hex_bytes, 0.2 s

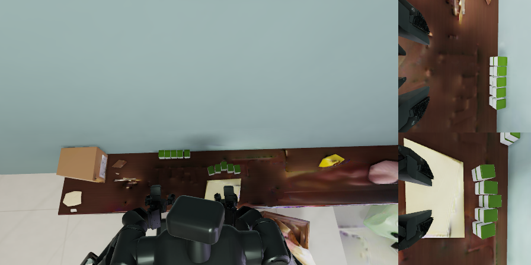R 141 1373 169, -1 85 52, 100 0 3, 51. L -214 1322 163, -2 85 52, 100 0 3, 82. Camera 1395, -1 93 38, 100 1 0

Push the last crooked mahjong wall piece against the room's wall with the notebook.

7D98147A27F085C7F462C800800800800800800000
